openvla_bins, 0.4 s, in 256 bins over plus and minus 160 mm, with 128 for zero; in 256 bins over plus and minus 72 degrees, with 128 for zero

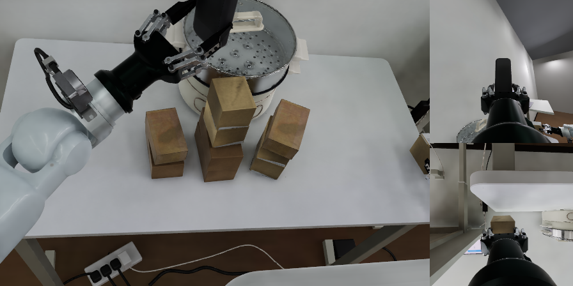R 592 34 1092, -13 -79 60, -98 1 -19, 67. L -4 -188 599, 76 -64 14, 65 69 -32, 62. Camera 915, 16 -53 -83

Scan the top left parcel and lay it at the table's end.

125 139 144 128 128 129 245 128 128 128 128 128 128 65
